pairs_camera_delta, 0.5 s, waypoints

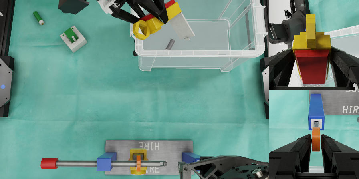R 151 160 446, 0 22 98, -100 0 0, 9. L 36 -138 448, 62 64 45, -59 1 81, 44. Camera 687, -1 -19 -98

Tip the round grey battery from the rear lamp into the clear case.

R: position x=+1 y=-4 z=+6 rotation rx=+0.1 ry=+0.6 rz=-0.1 grip=-9 | L: position x=-46 y=+62 z=+4 rotation rx=-48.3 ry=-5.0 rz=-3.0 grip=-12
